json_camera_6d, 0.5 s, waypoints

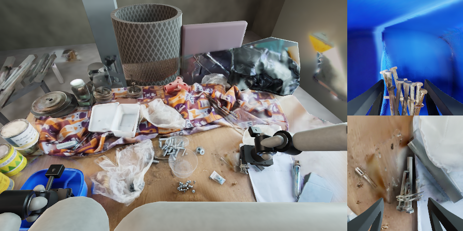R 302 182 702, -7 45 89, 99 11 2, 54. L -394 301 621, -2 38 92, 100 -2 2, 49. Base. Camera 691, 0 -70 -71
{"right": {"position": [0.302, 0.182, 0.702], "rotation": [0.088, -0.886, 0.455, 0.994, 0.108, 0.019], "gripper": 0.054}, "left": {"position": [-0.394, 0.301, 0.621], "rotation": [-0.024, -0.923, 0.384, 1.000, -0.016, 0.025], "gripper": 0.049}, "base": [0.000, 0.000, 0.000]}

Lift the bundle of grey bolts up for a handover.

{"right": {"position": [0.302, 0.190, 0.717], "rotation": [0.055, -0.890, 0.453, 0.998, 0.043, -0.036], "gripper": 0.055}, "left": {"position": [-0.390, 0.308, 0.633], "rotation": [-0.028, -0.925, 0.379, 1.000, -0.023, 0.018], "gripper": 0.061}, "base": [0.000, 0.000, 0.000]}
